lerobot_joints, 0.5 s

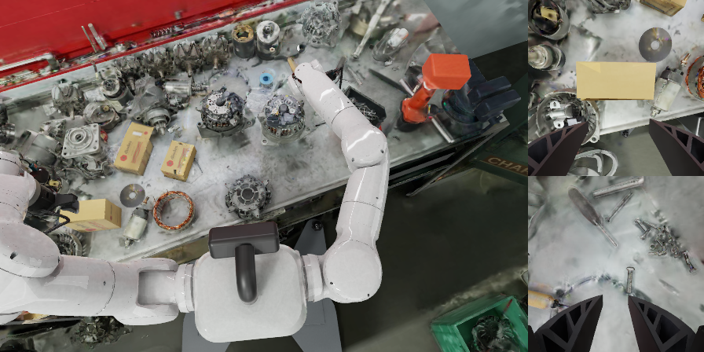R joints -2 -66 -23 -46 173 -12 -57, 664 -273 71, 43 -29 -86, -87 -38 -31, 25. L joints 92 67 -46 -107 -112 42 -41, 236 495 233, 0 0 -100, 3 -100 0, 70. Camera -48 -31 1150, 35 -2 -94, -9 -100 -1
{"right_j1.pos": -1.6, "right_j2.pos": -66.3, "right_j3.pos": -23.1, "right_j4.pos": -46.4, "right_j5.pos": 173.2, "right_j6.pos": -12.1, "right_j7.pos": -57.2, "right_grip.pos": 32, "left_j1.pos": 92.3, "left_j2.pos": 67.5, "left_j3.pos": -46.3, "left_j4.pos": -107.3, "left_j5.pos": -111.6, "left_j6.pos": 42.1, "left_j7.pos": -40.5, "left_grip.pos": 88}

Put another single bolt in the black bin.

{"right_j1.pos": -8.0, "right_j2.pos": -68.4, "right_j3.pos": -18.6, "right_j4.pos": -37.8, "right_j5.pos": 168.5, "right_j6.pos": -8.2, "right_j7.pos": -54.4, "right_grip.pos": 33, "left_j1.pos": 92.3, "left_j2.pos": 67.5, "left_j3.pos": -46.3, "left_j4.pos": -107.3, "left_j5.pos": -111.6, "left_j6.pos": 42.1, "left_j7.pos": -40.5, "left_grip.pos": 88}
